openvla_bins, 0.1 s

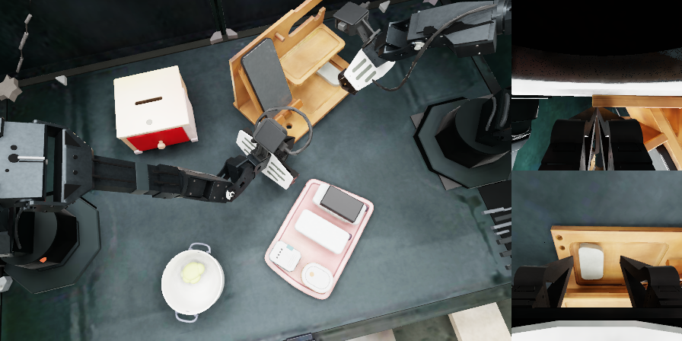R 212 -206 693, -22 5 97, -71 67 -20, 54. L 79 -67 696, 68 -49 54, -70 -66 27, 0. Camera 665, -5 -32 -95

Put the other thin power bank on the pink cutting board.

128 127 129 128 128 128 255 128 128 128 129 127 128 0
